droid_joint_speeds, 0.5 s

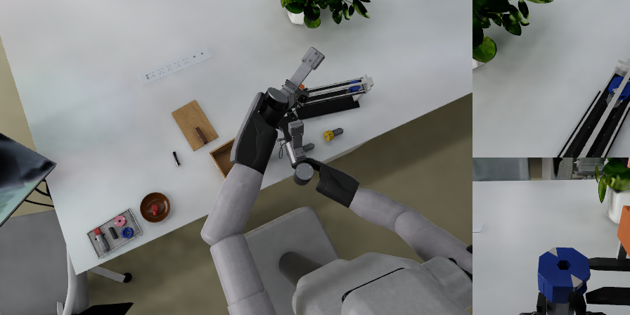R joints 17 15 -45 -72 27 -9 -46, 591 -146 85, 98 -17 -13, -17 -99 0, 25. L joints -76 -3 78 -47 -55 42 -24, 588 -196 216, 30 -63 -71, -90 -43 0, 23. Camera 283 172 1120, 20 -9 -98, -41 -91 0

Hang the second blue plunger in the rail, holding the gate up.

[-0.02, 0.03, 0.01, -0.03, 0.01, 0.00, 0.01, 0.83, 0.00, -0.01, 0.00, 0.01, 0.00, 0.01, 0.00, 0.86]
